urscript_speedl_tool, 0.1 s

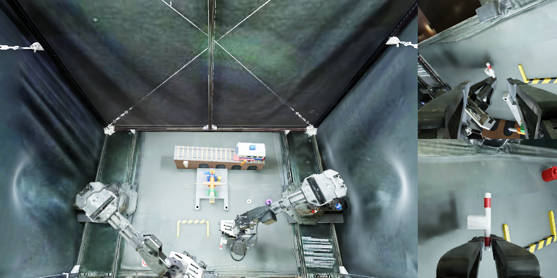R 68 1167 73, -49 83 -27, -87 -46 16, 6. L -32 1038 -33, 48 88 1, -80 43 41, 44. Camera 1228, 0 90 44, 100 0 0

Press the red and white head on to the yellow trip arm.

speedl(in_tool([-0.020, 0.004, -0.016, -0.17, -0.01, 0.05]), a=5) # right
rq_move(255) # right
speedl(in_tool([-0.056, -0.002, 0.034, 0.00, -0.03, -0.07]), a=5) # left
rq_move(75) # left
